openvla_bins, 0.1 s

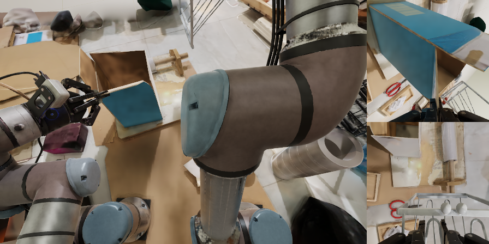R 39 -405 480, 7 34 94, -26 -90 35, 25. L -226 -79 478, 54 -44 72, -27 -90 -35, 3. Camera 760, -3 -42 -91

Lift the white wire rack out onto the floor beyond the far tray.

133 116 146 133 132 147 1 128 128 128 128 128 128 1
